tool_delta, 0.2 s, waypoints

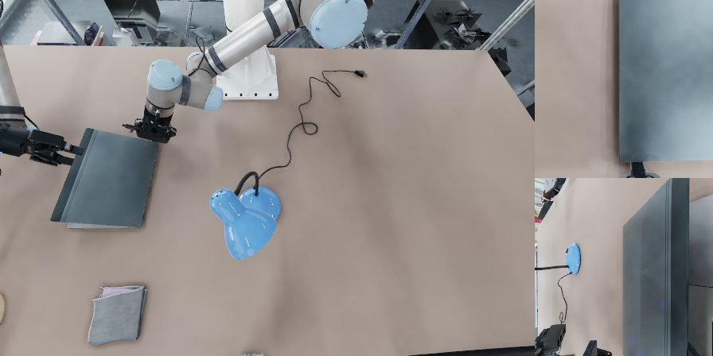R -511 587 321, 76 64 2, -64 76 -1, 87. L -375 690 461, -44 89 -5, -89 -45 -2, 0. Camera 704, 4 91 42, 100 -5 0

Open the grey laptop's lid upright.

R499477496500500500501 L508503496500501500499
